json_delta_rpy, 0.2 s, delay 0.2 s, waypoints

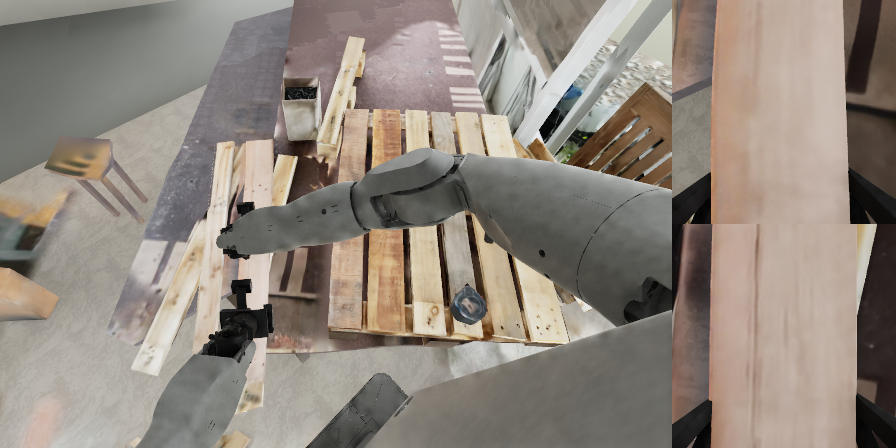R 659 -117 66, 36 -27 -89, -60 -80 0, 81. L 497 8 68, 44 -32 -84, -60 -80 -1, 74. Base. Head -42 60. Camera 185 5 913, 37 -34 -87, -68 -74 0

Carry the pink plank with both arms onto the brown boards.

{"right": {"position": {"x": -33.8, "y": -36.8, "z": 50.0}, "rotation": {"roll": -0.4, "pitch": -0.8, "yaw": 0.4}, "grip": 0.45}, "left": {"position": {"x": -33.8, "y": -36.8, "z": 50.0}, "rotation": {"roll": -1.3, "pitch": -1.7, "yaw": 0.4}, "grip": 0.36}, "base": {"forward": 0.0, "left": 0.0, "turn_left": 0.1}}
